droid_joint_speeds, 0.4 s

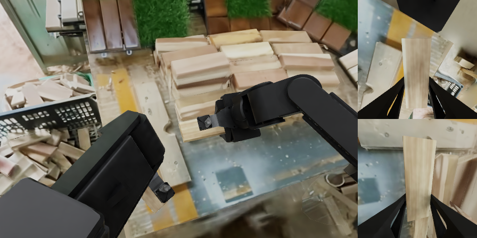R joints -59 4 46 -38 2 63 42, 599 -46 69, 25 16 -95, 96 5 26, 48. L joints 72 -19 -100 56 -52 -60 54, 517 168 55, -18 -9 -98, -50 87 1, 47. Camera 392 173 583, 41 -21 -89, -23 -97 12

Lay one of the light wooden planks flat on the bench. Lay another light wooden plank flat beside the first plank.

[0.36, 0.27, -0.22, -0.61, -0.25, 0.05, 0.46, 0.66, -0.09, 0.01, 0.31, -0.01, 0.19, -0.37, -0.32, 0.65]
